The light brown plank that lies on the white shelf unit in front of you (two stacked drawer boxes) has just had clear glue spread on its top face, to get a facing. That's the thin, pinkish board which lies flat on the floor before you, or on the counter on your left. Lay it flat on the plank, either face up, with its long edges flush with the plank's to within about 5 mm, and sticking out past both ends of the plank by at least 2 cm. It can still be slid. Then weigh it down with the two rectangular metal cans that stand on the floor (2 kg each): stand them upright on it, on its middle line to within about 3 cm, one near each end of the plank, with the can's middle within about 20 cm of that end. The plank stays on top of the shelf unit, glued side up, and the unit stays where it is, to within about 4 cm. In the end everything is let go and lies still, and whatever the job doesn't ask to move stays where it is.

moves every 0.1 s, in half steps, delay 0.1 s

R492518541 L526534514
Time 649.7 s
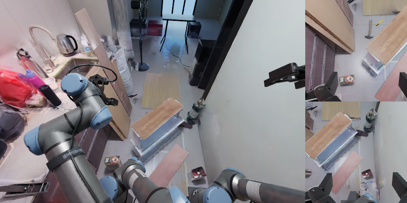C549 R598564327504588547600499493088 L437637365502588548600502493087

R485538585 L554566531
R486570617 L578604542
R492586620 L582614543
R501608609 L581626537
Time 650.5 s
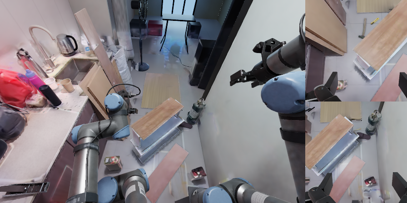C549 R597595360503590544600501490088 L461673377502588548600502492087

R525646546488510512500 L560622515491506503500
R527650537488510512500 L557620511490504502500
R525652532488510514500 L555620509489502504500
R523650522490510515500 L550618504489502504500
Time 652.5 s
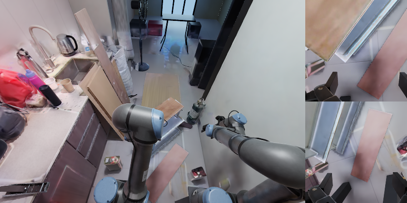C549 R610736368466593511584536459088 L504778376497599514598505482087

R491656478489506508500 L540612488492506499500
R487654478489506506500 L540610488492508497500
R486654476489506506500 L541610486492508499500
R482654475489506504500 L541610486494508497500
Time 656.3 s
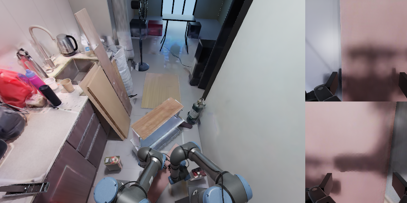C549 R566927343478597494573513433088 L539927361523597508573488432087

R501532496 L498532498
R501524496 L498524498
R501516496 L498516498
R498508498 L501508496
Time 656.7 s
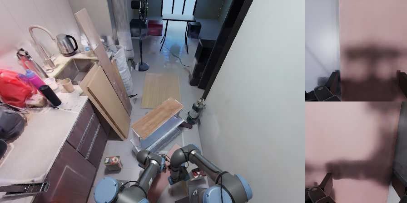C549 R566932343478597494573513433088 L539932361523597508573488432087

R496506501 L503504494
R494502501 L505502493
R496502501 L503502494
L503502496
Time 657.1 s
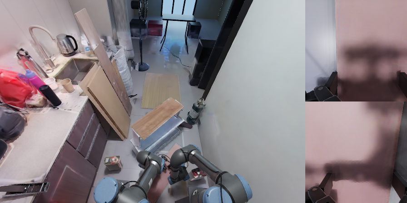C549 R566932344478597494573513433088 L540933360523597508573488432087

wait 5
R498502500 L501504496
L503504496
R496502501 L503502496
R496500501 L503500494
R496500501 L503500494
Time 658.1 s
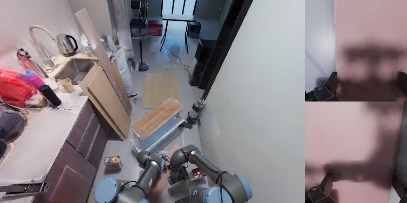C549 R566933344478597494573512433088 L540933360523597508573488433088

R496500501 L505500495
R495500503 L505500497
R495500503 L505500497
R493500505 L505500497
R495494505 L505496497
R495490505 L507492497
R495482507 L509484497
R494478511 L510478502
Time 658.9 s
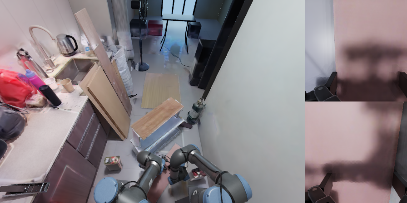C549 R566932342478597493573511433088 L540933359523597507573488433087

R496472514 L512472502
R496470514 L512470502
R496472516 L512472502
R494474515 L512476502
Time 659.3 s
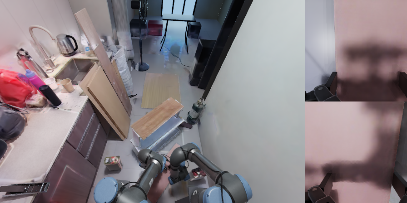C549 R567928342479597493573511432088 L541928359522597508573488433087

R494482515 L510484502
R491488517 L508492501
R489494517 L508496501
R489496517 L508496501
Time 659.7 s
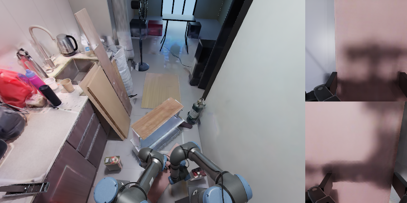C549 R567926342479597493573511432088 L542926359522597508573489433088

R489496517 L506498501
R489496517 L506498501
R490494515 L508498499
R490494515 L506498499
R490494515 L506498499
R490494515 L506498499
R490494515 L506498499
R490494515 L506498499
R495476517 L510478500
R499458520 L516460502
R504432525 L523434508
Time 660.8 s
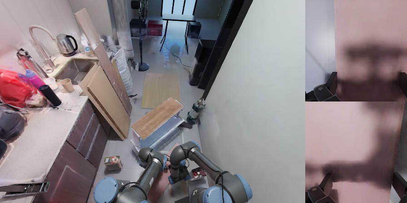C549 R567924342479597493573511432088 L542924359522597508573489433088

R506420525 L526422512
R510400530 L530402513
R513390532 L532392515
R515382533 L534384515
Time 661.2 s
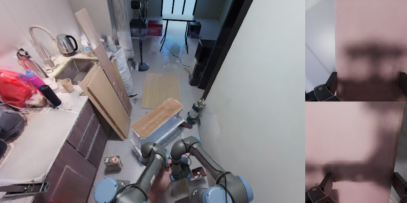C549 R571910344479597492573511432088 L545910361522597508573489433088

R513382534 L534382517
R511382534 L532382517
R511382534504502503500 L532382517500504498500
R509382536 L531382519
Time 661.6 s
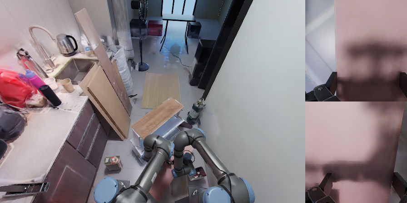C549 R575889347479597492573510432088 L550889364522597508573489433088

R509382536504504503500 L529382521500506498500
R507382535504504503500 L527384520500506498500
R507382535504506501500 L529384521500508498500
R503382535504506501500 L527386522498508498500
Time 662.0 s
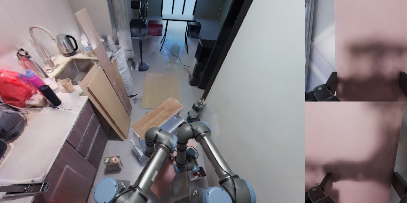C549 R578868351479597493571511430088 L553868368522597507571489431088

R502384537504508503500 L527384524498508498500
R500384538504508503500 L524384526498510498500
R498384540504508503500 L522384528500510498500
R496382542504508503500 L517386531500510498500
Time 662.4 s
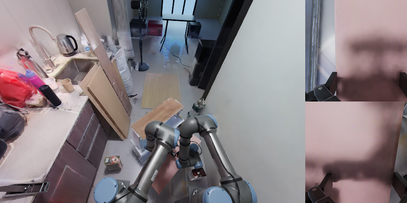C549 R580848354479598494567510427088 L556848373522597506568489427088

R495384544504508503500 L517386531500510498500
R491384547504508503500 L513386534498510498500
R488386549504508503500 L511388536498510498500
R486388554504506503500 L506388541499508496500
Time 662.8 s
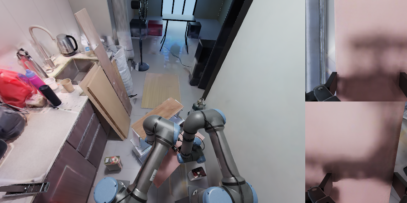C549 R580827360478597495564510423088 L557828380522597505564489424088

R483388556504506503500 L503392543500508498500
R478392563 L498394550
R476394567504504503500 L494398554
R468400576 L485402560
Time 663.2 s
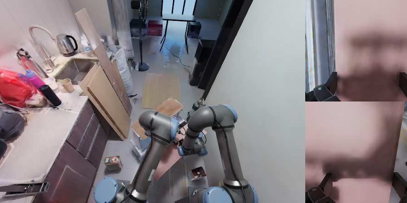C549 R578808369478597496561511421088 L557808389523597504561489421088

R465402580 L482406562
R460410589504496501500 L475414571
R457418593504494501500 L471420572498498498500
R462442575504494501500 L477446557
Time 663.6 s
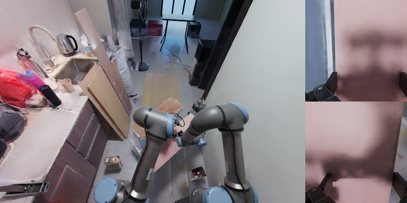C549 R573792381478597496561511421088 L551792402522597504561489422088

R472464552 L487466534
R478478537 L495482519500500498500
R478478539 L493480521
R478478539504498503500 L495482521500498498500
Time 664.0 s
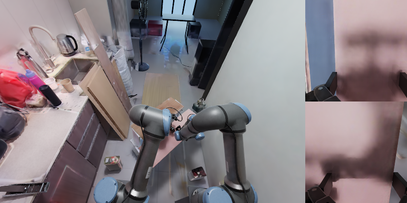C549 R570787389478598496562510422088 L547786409523597504562489423088

R476478539 L493482521
R476476539504496503500 L495482521
R479480529 L498486514
R479482531 L498488514500500498500
